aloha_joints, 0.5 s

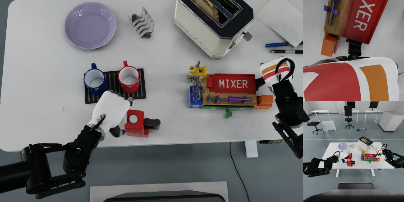R joints 39 -38 38 76 -127 28 -21, 491 -362 101, 9 -5 -99, 96 27 8, 23, tips -50 108 195, -57 154 213, -55 106 159, -75 108 152, -96 111 146. L joints -61 41 -1 -116 100 -2 44, 365 104 170, -5 -50 -86, 96 -27 10, 73, tips 32 90 188, 35 193 196, 42 129 142, 58 138 132, 77 146 123. Camera 166 35 1075, 26 -1 -97, -3 -100 0
[-1.062, 0.723, -0.010, -2.027, 1.741, -0.026, 0.775, 0.72, 0.032, 0.090, 0.188, 0.035, 0.193, 0.196, 0.042, 0.129, 0.142, 0.058, 0.138, 0.132, 0.077, 0.146, 0.123, 0.685, -0.664, 0.662, 1.324, -2.214, 0.488, -0.368, 0.23, -0.050, 0.108, 0.195, -0.057, 0.154, 0.213, -0.055, 0.106, 0.159, -0.075, 0.108, 0.152, -0.096, 0.111, 0.146]

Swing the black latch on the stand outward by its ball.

[-1.062, 0.723, -0.010, -2.027, 1.741, -0.026, 0.775, 0.78, 0.032, 0.091, 0.188, 0.035, 0.192, 0.196, 0.042, 0.129, 0.142, 0.058, 0.138, 0.132, 0.077, 0.146, 0.123, 0.599, -0.722, 0.763, 1.019, -2.047, 0.187, 0.095, 0.16, -0.050, 0.108, 0.195, -0.057, 0.154, 0.213, -0.055, 0.106, 0.159, -0.075, 0.108, 0.152, -0.096, 0.111, 0.146]
